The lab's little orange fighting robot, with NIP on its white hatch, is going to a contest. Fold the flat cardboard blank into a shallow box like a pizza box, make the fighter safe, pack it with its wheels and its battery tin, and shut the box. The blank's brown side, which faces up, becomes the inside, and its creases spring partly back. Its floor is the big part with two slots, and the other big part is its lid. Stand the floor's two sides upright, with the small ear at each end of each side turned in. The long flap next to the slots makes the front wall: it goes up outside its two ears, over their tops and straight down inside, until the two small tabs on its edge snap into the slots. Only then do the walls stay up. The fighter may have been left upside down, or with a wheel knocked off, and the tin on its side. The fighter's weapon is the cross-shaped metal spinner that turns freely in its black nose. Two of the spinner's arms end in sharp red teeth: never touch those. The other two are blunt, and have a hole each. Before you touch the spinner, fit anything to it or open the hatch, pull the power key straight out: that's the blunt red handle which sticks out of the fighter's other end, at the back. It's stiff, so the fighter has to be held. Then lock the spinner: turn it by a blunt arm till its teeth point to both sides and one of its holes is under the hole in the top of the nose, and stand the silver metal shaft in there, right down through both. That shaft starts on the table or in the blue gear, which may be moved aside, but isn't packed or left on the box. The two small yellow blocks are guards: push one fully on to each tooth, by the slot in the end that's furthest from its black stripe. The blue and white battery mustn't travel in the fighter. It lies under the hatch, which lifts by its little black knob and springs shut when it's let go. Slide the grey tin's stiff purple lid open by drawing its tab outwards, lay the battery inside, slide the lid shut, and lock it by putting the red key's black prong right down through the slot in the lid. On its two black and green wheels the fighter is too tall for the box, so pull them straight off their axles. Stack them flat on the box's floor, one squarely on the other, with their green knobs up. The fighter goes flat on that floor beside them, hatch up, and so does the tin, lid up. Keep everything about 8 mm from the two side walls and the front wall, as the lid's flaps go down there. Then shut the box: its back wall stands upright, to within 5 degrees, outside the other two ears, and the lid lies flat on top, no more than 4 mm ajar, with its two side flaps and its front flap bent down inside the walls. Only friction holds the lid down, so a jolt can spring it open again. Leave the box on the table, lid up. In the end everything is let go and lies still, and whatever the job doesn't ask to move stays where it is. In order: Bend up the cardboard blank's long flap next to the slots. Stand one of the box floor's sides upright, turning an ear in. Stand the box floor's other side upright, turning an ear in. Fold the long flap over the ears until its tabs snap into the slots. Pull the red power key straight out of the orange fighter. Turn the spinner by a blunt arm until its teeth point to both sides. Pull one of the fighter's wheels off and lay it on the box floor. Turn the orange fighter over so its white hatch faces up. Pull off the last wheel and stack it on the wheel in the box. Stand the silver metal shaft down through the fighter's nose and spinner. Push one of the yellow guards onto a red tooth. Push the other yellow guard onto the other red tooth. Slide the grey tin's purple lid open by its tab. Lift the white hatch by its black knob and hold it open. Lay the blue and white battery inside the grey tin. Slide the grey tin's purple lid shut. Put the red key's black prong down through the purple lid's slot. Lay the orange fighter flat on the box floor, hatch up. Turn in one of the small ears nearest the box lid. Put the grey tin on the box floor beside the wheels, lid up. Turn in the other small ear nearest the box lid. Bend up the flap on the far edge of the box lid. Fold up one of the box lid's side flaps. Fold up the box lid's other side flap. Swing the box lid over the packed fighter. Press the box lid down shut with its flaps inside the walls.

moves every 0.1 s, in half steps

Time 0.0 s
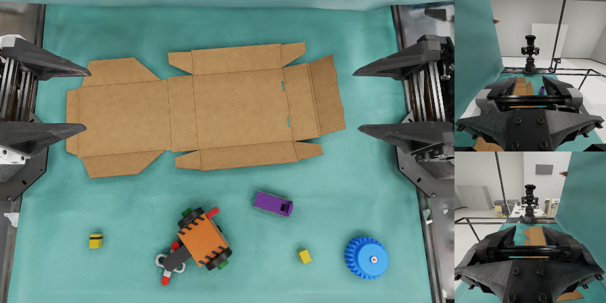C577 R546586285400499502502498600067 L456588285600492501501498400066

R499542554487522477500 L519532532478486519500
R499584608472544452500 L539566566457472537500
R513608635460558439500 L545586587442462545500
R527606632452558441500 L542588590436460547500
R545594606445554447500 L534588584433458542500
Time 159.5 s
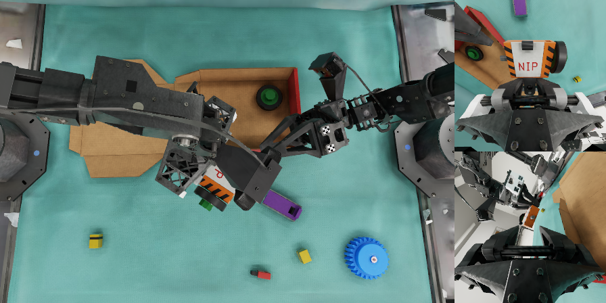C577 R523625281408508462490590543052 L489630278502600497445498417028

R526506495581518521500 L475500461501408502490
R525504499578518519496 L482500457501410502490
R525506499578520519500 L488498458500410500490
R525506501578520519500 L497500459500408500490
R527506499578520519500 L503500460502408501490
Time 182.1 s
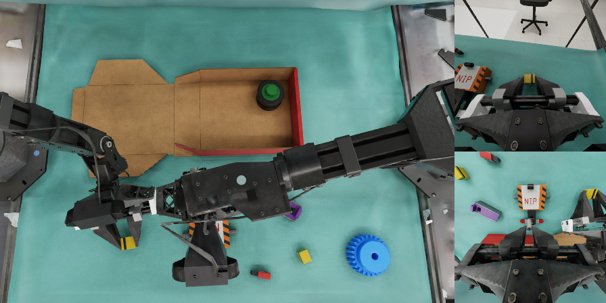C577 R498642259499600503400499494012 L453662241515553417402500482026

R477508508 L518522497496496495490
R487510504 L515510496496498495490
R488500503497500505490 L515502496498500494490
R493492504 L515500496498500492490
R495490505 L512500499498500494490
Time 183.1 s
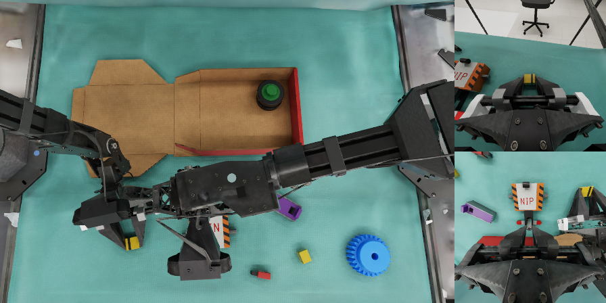C577 R496645260499600502400499494012 L454665240516551416402500481026

R496486501 L510498499
R498488499 L510498499
R498490499 L510498499
R499494498 L510498499
L510498499
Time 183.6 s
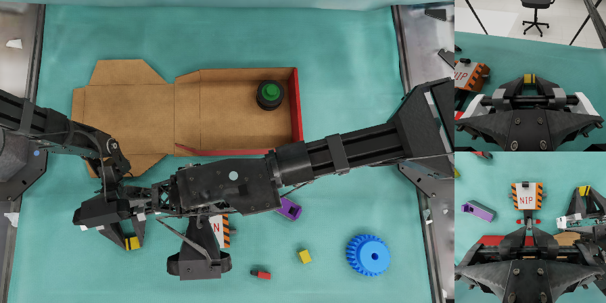C577 R496644260497600502400497494012 L454666240516551416402500481026

L508498500
L510498499
L510498499
R502504499 L510498499
R504508501 L510498499
R506512500 L510498499
R510516497 L510498499
R508514500 L508498500
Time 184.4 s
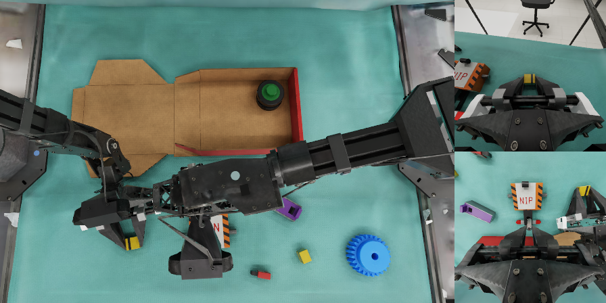C577 R496645260496600502400496494012 L454666240516551416402500481026

R508510498 L508498500
R506506498 L510498499
R506504498 L510498499
R506504498 L508498500
R506506498 L508498500
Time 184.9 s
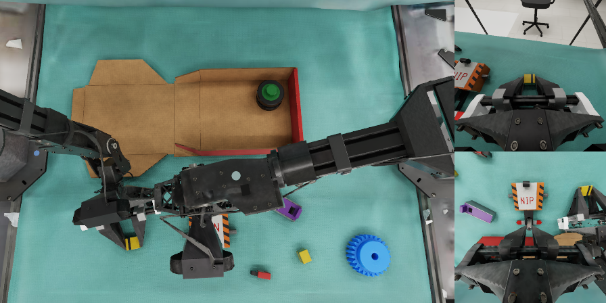C577 R497645260497600502400497494012 L454666240516551416402500481026

R504504499 L508498500
L510498499
L510498499
L508498500
L508498500
R499500496 L508498500
L508498500
R499506496 L508498500
R499510496 L508498500
R499514498 L508498500
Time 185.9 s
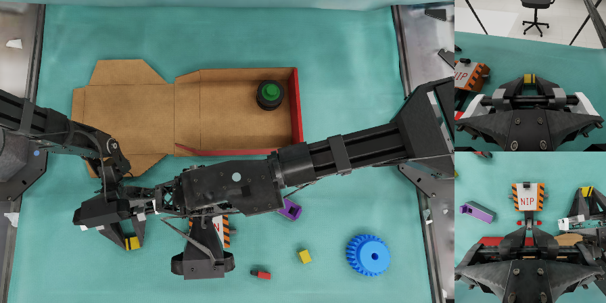C577 R497646260497600502400497494012 L454666240516551416402500481026

R500520500 L508498500
R502524499 L508498500
R502528499 L510498499
R502528501 L508498500
R500500500500500500490 L508498500
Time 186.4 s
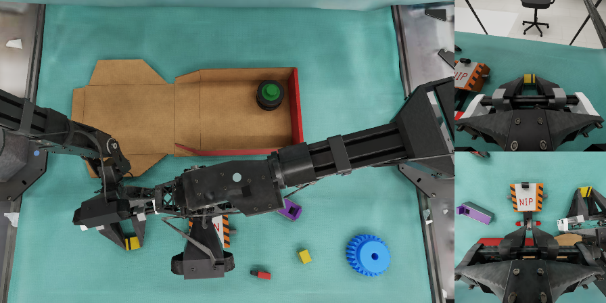C577 R496647260495600501400495494012 L454666240516551416402500481026

R500500500 L508498500
L508498500
L508498500
R504502501 L508498500
R505502503 L508498500
R507502502 L508498500
R507502502 L508498500
R504502501 L508498500
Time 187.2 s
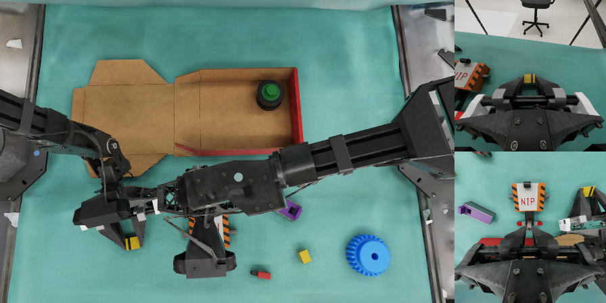C577 R497647260496600502400496494012 L454666240516551416402500481026

L508498500
L510498499
L508498500
L508498500
L508498500
L508498500
L508498500
L508498500
L508498500
R500504500 L508498500
R501510502 L508498500
R501514502 L508498500
R501516502 L510498499
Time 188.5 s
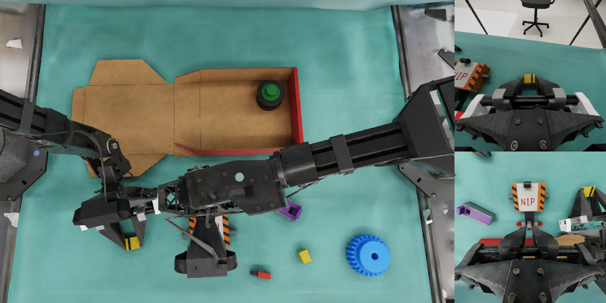C577 R497648260495600501400495494012 L454666240516551416402500481026

R501520502 L508498500
R502524501 L508498500
R501520502 L508498500
R501524502 L508498500
R502528501 L508498500
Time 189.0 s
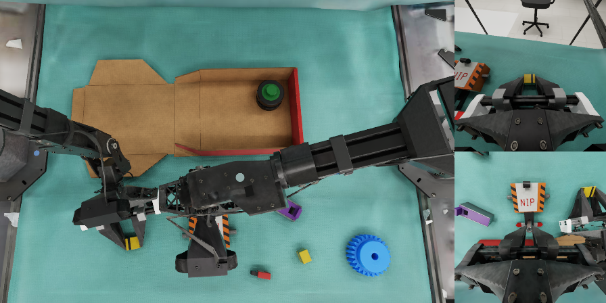C577 R497649260494600501400494494012 L454666240516551416402500481026

R502528501 L510498499
R502532501 L508498500
R502536501 L508498500
R502536501 L508498500
R505530503 L508498500
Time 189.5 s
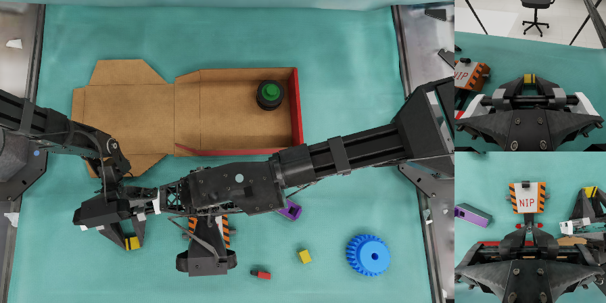C577 R497651260494600501400494494012 L454666240516551416402500481026

R505526503 L510498499
R505524503 L508498500
R505524503 L508498500
R505524503 L508498500
R502518501 L508498500
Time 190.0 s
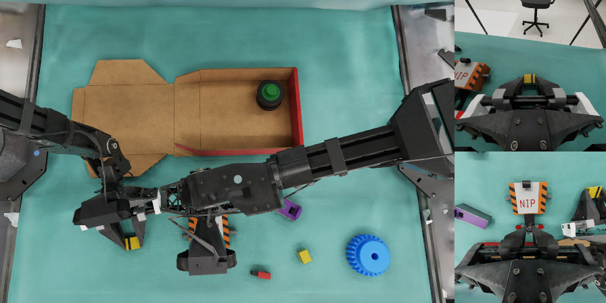C577 R497653260495600501400495494012 L454666240516551416402500481026

R502512501 L508498500
R500500500500500500490 L508498500
R500500500 L508498500
R499498498 L508498500
R500496500 L508498500
R500494500 L508498500
R500496500 L508498500
R498496501500500500516 L506494500501500496514
R500496500500500500516 L504492499501500496511
R499496498500500500513 L506490498501500496517
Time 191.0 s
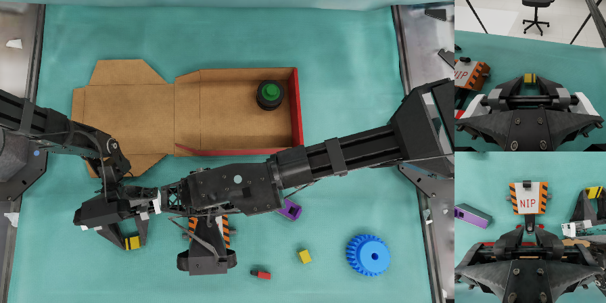C577 R498653260495600501400495494025 L454666241517552416402500481038

R498496499 L505490496501502496510
R498496499 L505490496499502496506
R498496499 L505488496
R496496499 L507488496
R498496499 L507490496
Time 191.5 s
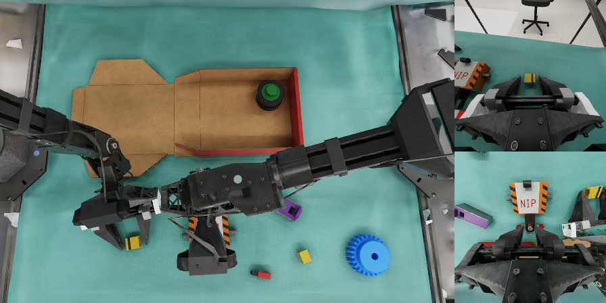C577 R498653260495600501400495494026 L454666241516552416402500481045

R499468498 L503462503
R503442497 L501436512
R522434490486514508500 L500430515508508492500
R536430479471526514500 L494442514517516487500
R558446471458542520500 L490464507537534475500
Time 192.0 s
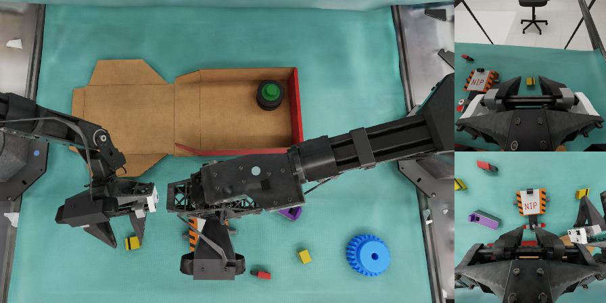C577 R501645257493600495400493501026 L454654243515555417401504485045

R573466473452554520500 L492478502550548465500
R578476476452562522506 L495486495559558460500
R582482475454566521506 L498490494561560458500
R584490472458566520506 L501492496563560457500
R583494470459566518500 L503492497562560455500
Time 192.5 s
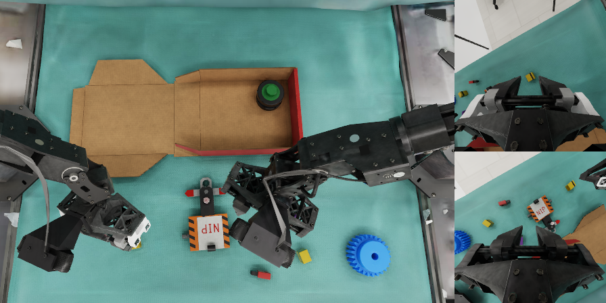C577 R518639250466589469416486553033 L451650243504585447411527537045

R586502467463560517500 L505492495560560456500
R588508467466558514500 L507492494560560456500
R589516471472554512505 L509492493560560456500
R589518471476550511505 L510492491560562454500
R589526475479542512505 L511490488558564455500
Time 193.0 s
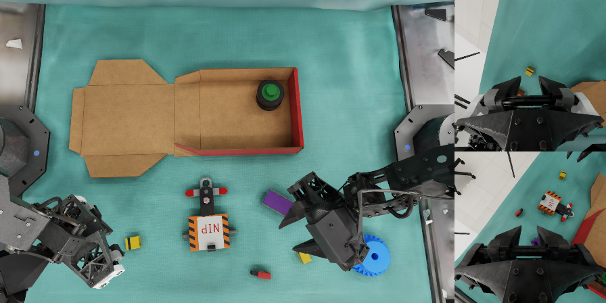C577 R536639241443575468448497585039 L451649243516598487446520582045

R559522488490522507500 L513490488537544469500
R529518500499508502500 L514492490516522483500
R508514512 L515494494504506493500
R505514511 L513496494
R505514511 L510496493
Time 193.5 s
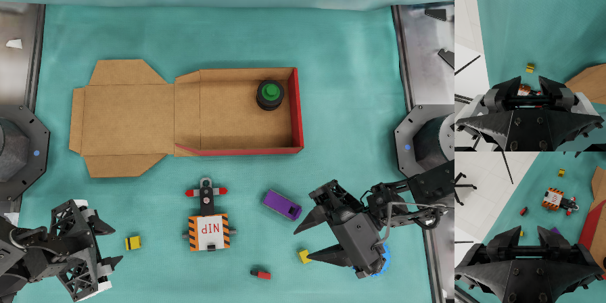C577 R540640239439572468453499588040 L451648242524597496460513591045

R505514509 L510498491
R504512507 L508498492
R504508505 L505500495
R501506504
R501506502
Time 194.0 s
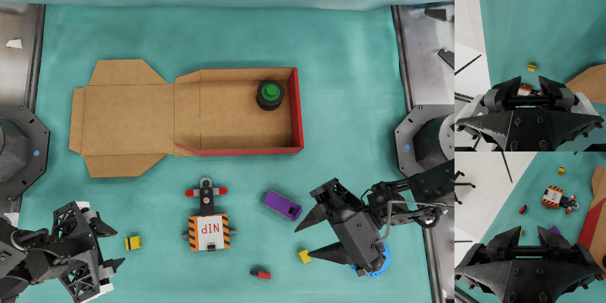C577 R541641240439573469453498589040 L452647241525597496460514591045

hold
hold
hold
hold
R511504495501506502500 L500506500505506496500
R524510491499510504500 L502510499510510493500
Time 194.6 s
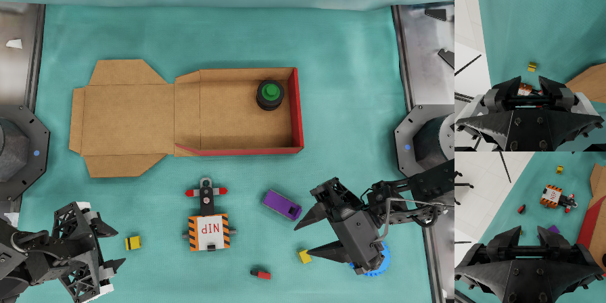C577 R541642240437573471456497590040 L453648241526596497462513591045

R534514482499514502500 L502514499516514491500
R540516478497514503500 L501518502518516491500
R540516480497516503500 L499518504518518491500
R539518483499512502500 L499516504518518491500
R529512484498506501500 L496514507513512494500
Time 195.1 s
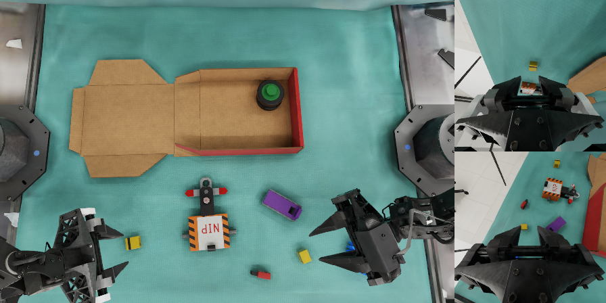C577 R548645237433571477465497594040 L454650239534594504473506596045

R521512488498508501500 L496516507513510496500
R520514490499508502500 L496516509513510496500
R523514487501506502500 L494516510513510496500
R518508489 L493512510510508497500
R510510491 L493510510506504500500
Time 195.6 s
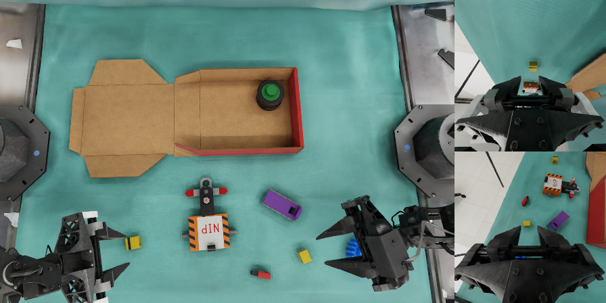C577 R551648235431570481471497596040 L454651239538592508479500598045

R502512491 L493508512
R500516492 L493506512
R497514490 L493506510
R497510490 L493506512
R498502492 L494504510
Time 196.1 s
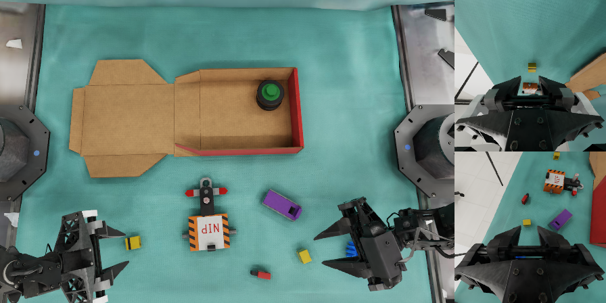C577 R551651235431570481471497596040 L454652240537592508479499598045

R498498492 L498502507
R498496492
R498496494
R498496492
R498496492
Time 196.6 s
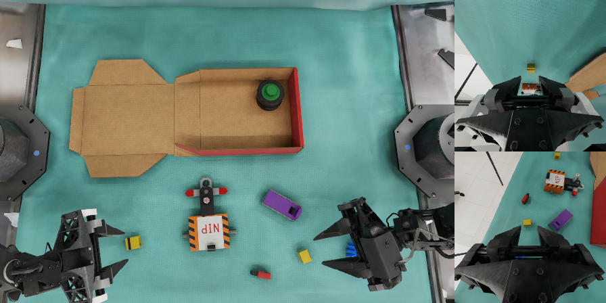C577 R551651234431570481470497595040 L453652240537593509479499598045

R498496494
hold
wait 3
R494516493500496500500 L501514502
R489532491500492500500 L502530506
R491528496500494500500 L502526506
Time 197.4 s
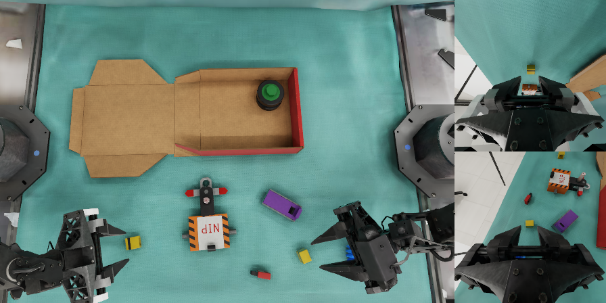C577 R550654232432570478468498595040 L454654240537592509480499598045

R487526499502494501500 L504528507
R485526498 L504530507500496500500
R487522499 L504526505
R487518499 L505524505
R486516502 L507522504
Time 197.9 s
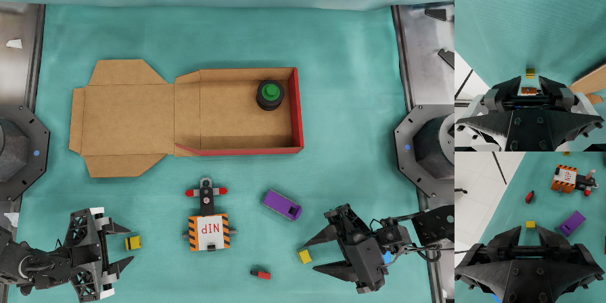C577 R548659231432570477465497594040 L455659241538592509480499598045

R486514502 L505524505
R487512504 L505522505
R488512503 L505522505
R488512503 L505522505
R489512505 L505518505
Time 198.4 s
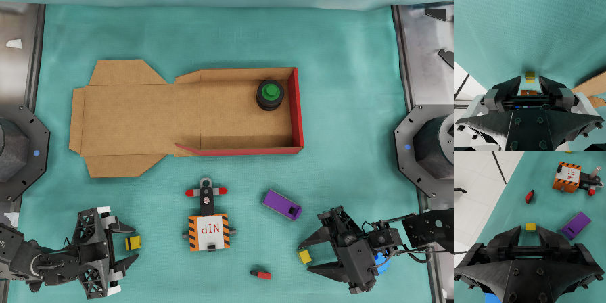C577 R546662230432570477465497594040 L456662241538592509480499598045

R491506507 L503512503
R495502505 L502508501
R497498505500502500468 L501506502501498502464
R497498505500502500468 L501504502501498502464
R497498505500500500481 L501504502500498500477
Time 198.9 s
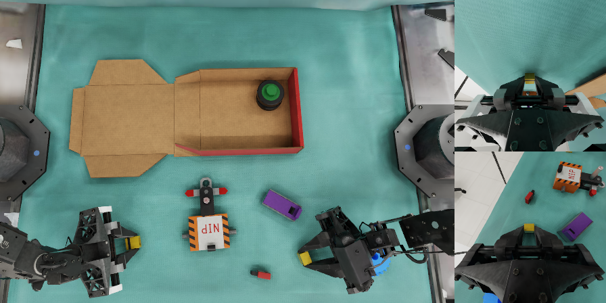C577 R546662230432570477465497594023 L456663242537592509479499598023

R498498507500500500487 L502502501500498500487
R498498507500502500487 L502504501500498500487
R501500504500502500487 L500502500500498500487
hold
hold
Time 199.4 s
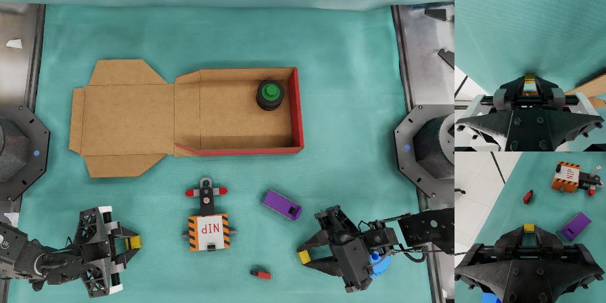C577 R545662231432570477466497594023 L456663242537592509479499598023

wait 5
R503474503
R505448505
R499442513484518494490
R491450519466536489490
R477464529447558482490
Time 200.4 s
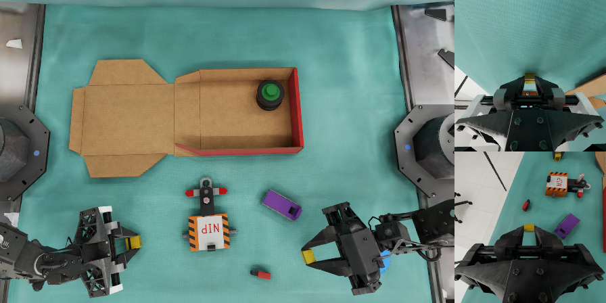C577 R545652232431569477474506596023 L456663242537592509479499598023

R467472536435572477490
R462480542431578476490 L502482501
R458478537428578479490 L503462503
R455476533428576481490 L514456513500502500490
R453476532429576483490 L524458520498504499490
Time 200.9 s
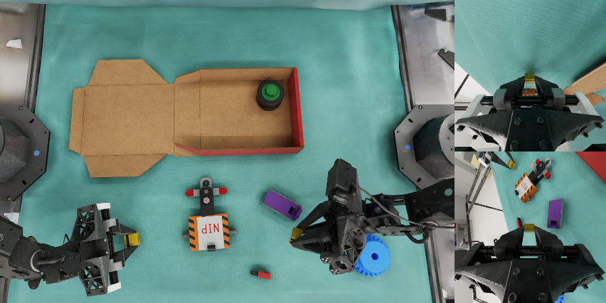C577 R535646243430569481539559571023 L457659244536593510480497598023

R452482530429576483490 L535472534497506497490
R453486532429576483490 L542480544497508497490
R453492532429574485490 L541488549498510499490
R453496532431574484490 L540492553498510499490
R453506532433572484490 L538494554498510499490
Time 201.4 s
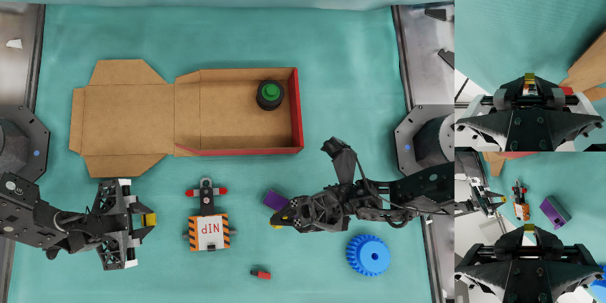C577 R526644254428568485569572495023 L466657254537593507487497599023

R453510532432572482490 L538492554498510499490
R453516534433572484490 L535494550498508499490
R453520534433574484490 L536496546498508499490
R455524533433574484490 L532500532497506497490
R453524534434574486490 L531504522
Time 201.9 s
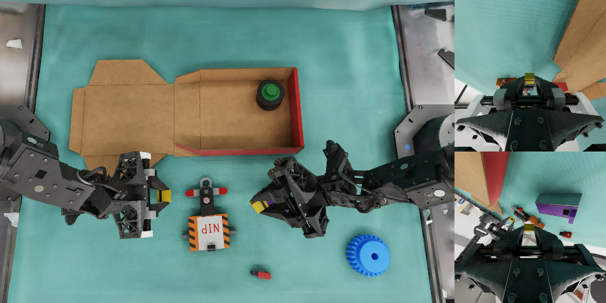C577 R519648263429569489551540424023 L473657265537593505493498600023

R454528536434574486490 L527508509
R455532533436574487490 L525512499
R462532527451558489490 L522516498
R468534518465542493490 L522516496
R476534509480522495490 L518508497
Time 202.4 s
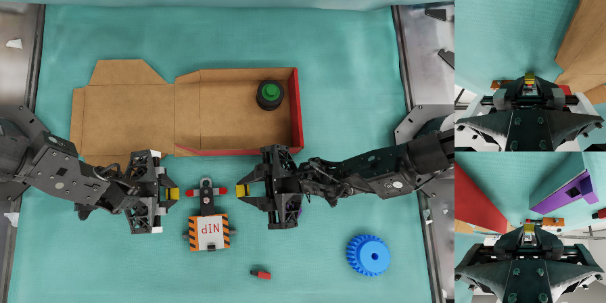C577 R513656269430571494509501400023 L476661266537593504494498600023

R482534503493506498490 L513498496
R486534502 L509494495
R485534500 L507494496
R487522499 L507494496
R490512501 L507494496
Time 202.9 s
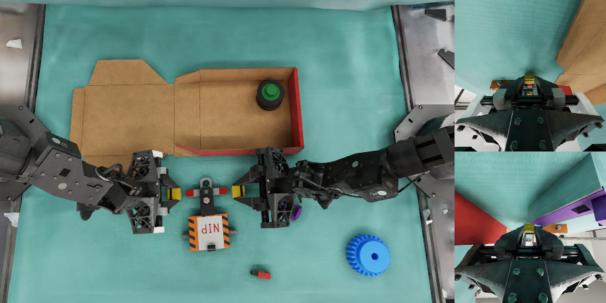C577 R512662269430572494508499400023 L477662266538593504494498600023

R492504502 L507494496
R492502500 L504496499
R492502500 L504496499
R492502502
R494504502
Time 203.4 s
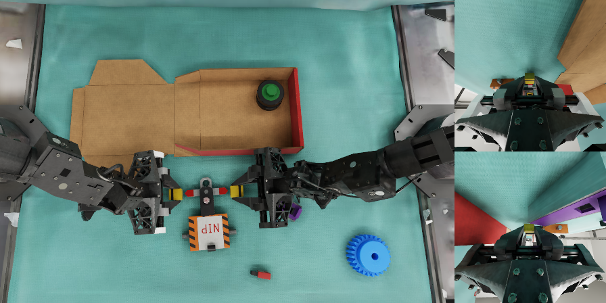C577 R511662270430571494509500400023 L478661266539592504494499600023

R498504501
hold
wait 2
R498502501
R499504502 L502500501
R497506503
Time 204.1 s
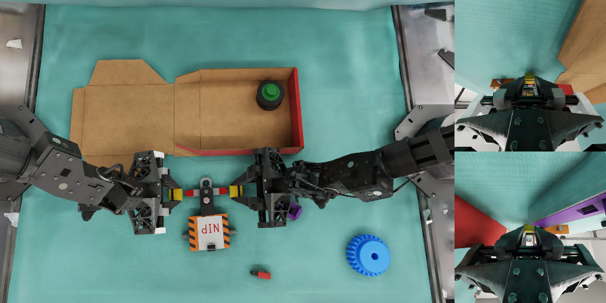C577 R511663270431572494508499400023 L478661266539592503494499600023

R497506505 L504500501
R492502502 L509502504
R486500502 L513502503
R484500501 L515504502
R484500501 L515504502
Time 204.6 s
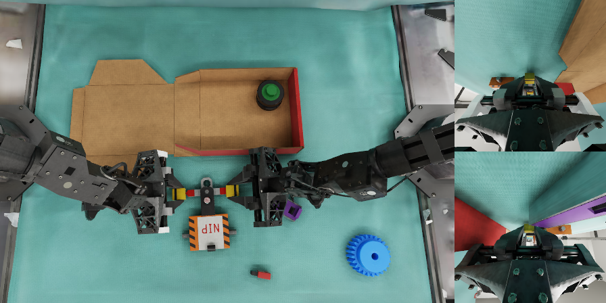C577 R508663270430571494508499400023 L479661266539592503494499600023

R484502501 L519502503
R483502499 L522500504
R483502499 L522502504
R481500499 L524500504
R482500501 L524498504
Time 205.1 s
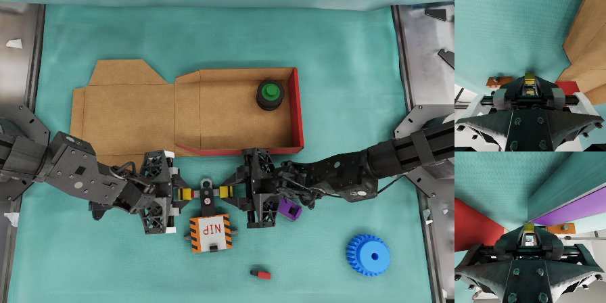C577 R505663269430572493509499400023 L483661266538592503495499600023

R480500504 L524498506
R487500504 L518498505
R500500500 L500500500500500500490
R500500500500500500490
hold
hold
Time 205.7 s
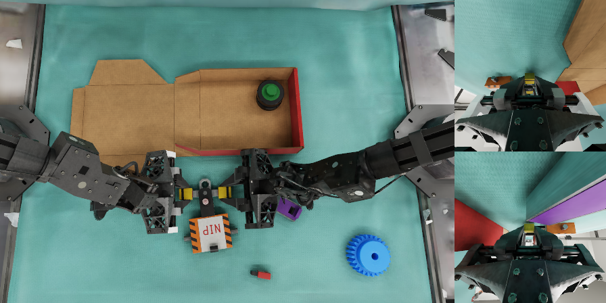C577 R505663269431572493509499400023 L483662266537593504495498600023

R500500500500500500514 L502498499500500500514
R502498499
R502496499500500500514 L498498501500500500515
R502494501500500500506 L496498501500500500506
R510474499 L490478501
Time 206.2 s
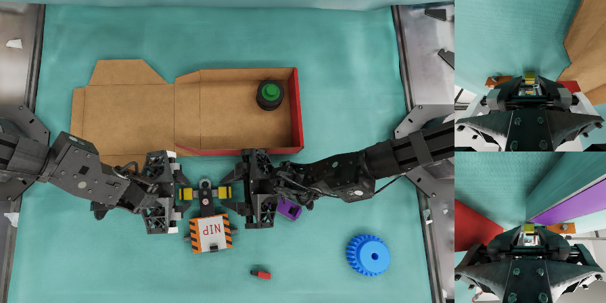C577 R505663269431572493508499400039 L483661266537593504495498600040

R515452502 L485456500
R522432498508486508500 L482448501
R529428494514472513500 L479450500
R537432490530448518500 L485464498501488502500
R536438488539436520500 L489474497501476502500
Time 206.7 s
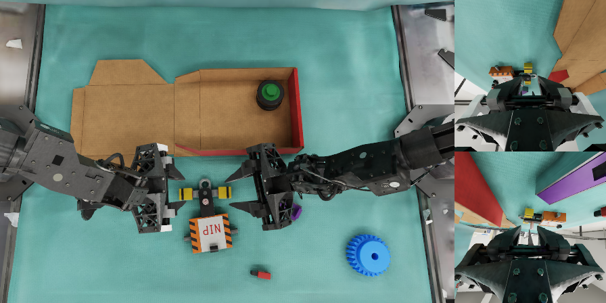C577 R508650268428568487527511404040 L481651268537593506489498599040

R529456492533446515500 L494484493501482502500
R533464493533454514500 L502486493500482500500
R541466490533456514500 L507486496500476500500
R548466484550442515500 L509484493500470500500
R550468486568428514500 L508488492502470501500
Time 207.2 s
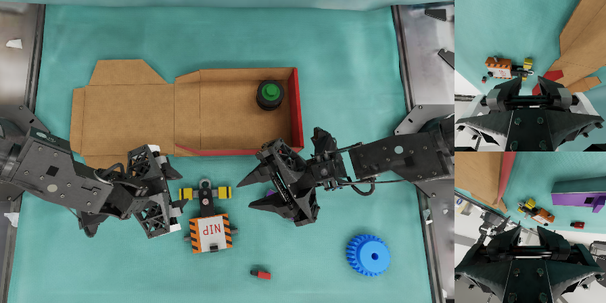C577 R514641266427566479558542430040 L481648268536593512469499595040

R553478481582414512500 L507490494502470501500
R554484478588406510500 L507490494502470501500
R554490478588406510500 L507490494501470502500
R555494480584406510500 L507492494501468502500
R555498480581404506500 L507492494501468502500
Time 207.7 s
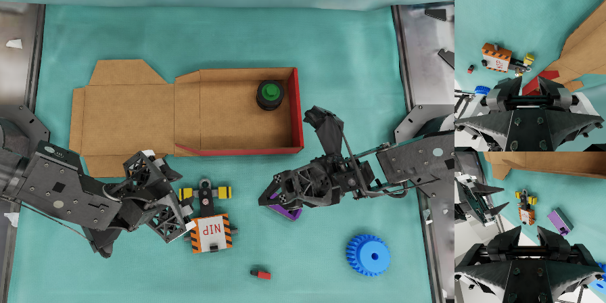C577 R523636261437575479572566520040 L483645268531593521446499584040

R553500481576406503500 L507490494502468501500
R550502480567410502500 L509488493502470501500
R546500479566410504500 L507488494501468502500
R542498478564408505500 L508488492501468502500
R537496477564404507500 L506490492501468502500
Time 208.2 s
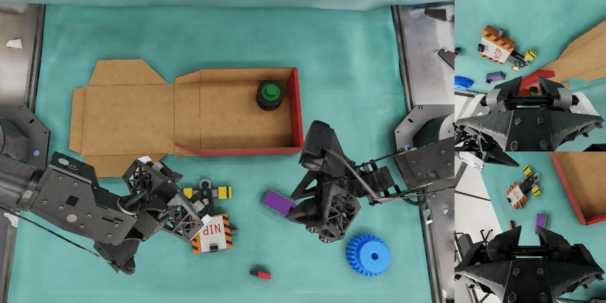C577 R532637256448584482535540585040 L484642268525593528428499569040

R535496478564400507500 L506490492501468502500
R535494476566398506500 L508490492500468500500
R533496476566396506500 L516490491501468502500
R533496476566392504500 L524492491500468500500
R529496477566392504500 L537494490482450497500
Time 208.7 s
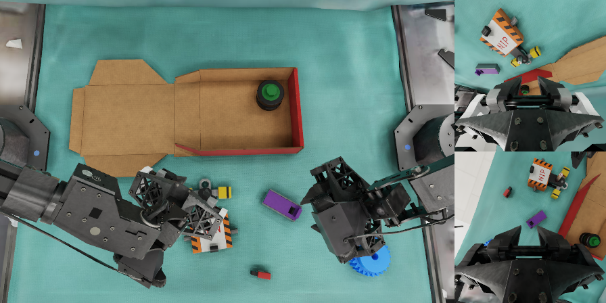C577 R544639251458590492451485586040 L488640267516593532411500545040

R528498480566392504500 L547498491464430489500
R524500481565394502500 L563500495453418486506
R520504484565396500500 L572502498448414486506
R515506487563402501500 L577504495448416484507
R511506487560404500500 L580504490448416484500
